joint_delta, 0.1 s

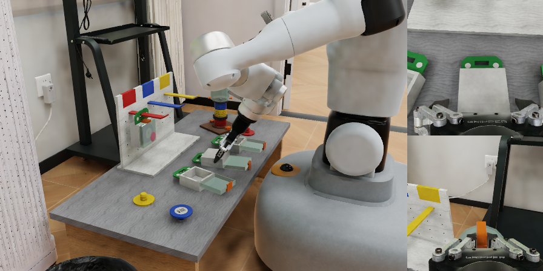R joints -76 17 27 123 76 -26 17, 524 -287 536, 83 24 -50, 28 -96 0, 16. L joints -3 -65 82 -108 -122 -16 -75, 412 23 293, 50 3 -87, 5 -100 0, 101. Camera -23 1165 877, 36 -85 -38, -92 -39 0

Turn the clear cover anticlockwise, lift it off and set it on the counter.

R592491454472522490498486 L498497503502500499502500
